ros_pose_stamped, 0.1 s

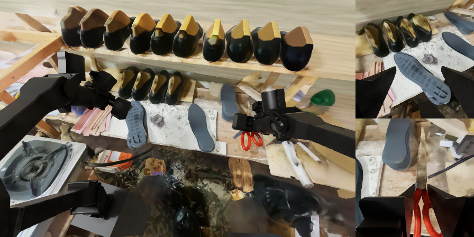R 416 -160 70, 53 11 -84, 9 -99 -8, 19. L 317 339 184, 63 -21 -74, -31 -95 0, 86. Camera 3 36 591, 58 16 -80, 26 -97 -1
right_pose: {position: {x: 0.4155, y: -0.1604, z: 0.0695}, orientation: {x: -0.958, y: -0.032, z: -0.280, w: 0.050}}
right_gripper: {position: 0.0186}
left_pose: {position: {x: 0.3165, y: 0.3390, z: 0.1845}, orientation: {x: 0.922, y: -0.146, z: 0.353, w: 0.058}}
left_gripper: {position: 0.0858}

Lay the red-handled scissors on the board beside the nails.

right_pose: {position: {x: 0.4157, y: -0.1604, z: 0.0696}, orientation: {x: -0.958, y: -0.032, z: -0.281, w: 0.050}}
right_gripper: {position: 0.0000}
left_pose: {position: {x: 0.3164, y: 0.3390, z: 0.1845}, orientation: {x: 0.923, y: -0.146, z: 0.353, w: 0.058}}
left_gripper: {position: 0.0857}
